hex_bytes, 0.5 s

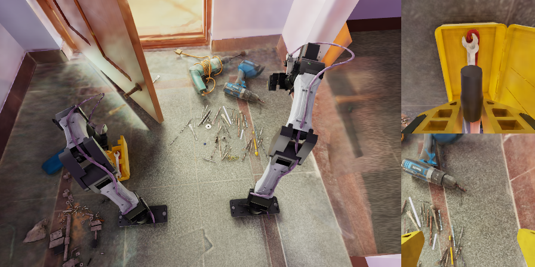R 334 702 589, 2 87 49, 100 1 -7, 94. L -411 848 366, 13 99 -9, 96 -11 24, 16. Camera 964, -1 88 47, 100 1 0

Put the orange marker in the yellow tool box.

8008008008008008000007FF7FA8088038067FAFFF
